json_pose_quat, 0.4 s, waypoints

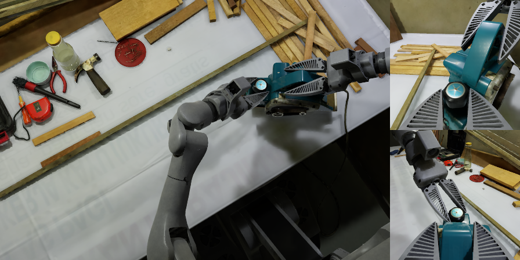R 464 -209 184, 43 70 -57, 84 -54 -3, 64. L 508 -138 126, 7 -81 -59, -99 -10 1, 46. Camera 221 261 1381, 21 -13 -97, -51 -86 0
{"right": {"position": [0.464, -0.209, 0.184], "rotation": [0.232, -0.781, -0.418, -0.402], "gripper": 0.064}, "left": {"position": [0.508, -0.138, 0.126], "rotation": [0.309, 0.663, -0.595, 0.334], "gripper": 0.046}}

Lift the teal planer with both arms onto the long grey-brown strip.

{"right": {"position": [0.505, -0.182, 0.196], "rotation": [0.239, -0.763, -0.444, -0.405], "gripper": 0.023}, "left": {"position": [0.543, -0.111, 0.134], "rotation": [0.303, 0.672, -0.580, 0.348], "gripper": 0.000}}
